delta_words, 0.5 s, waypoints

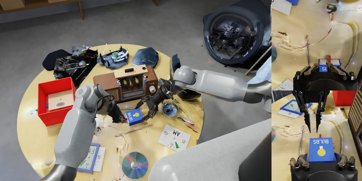R 13 863 516, -67 71 -23, -32 1 95, 77. L -54 843 474, 40 90 14, -32 0 95, 20. Camera 891, 0 79 62, 100 0 0

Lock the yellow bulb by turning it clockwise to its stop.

R left 1 up 52 away 2 tipaway 0 close 22 L right 1 close 1
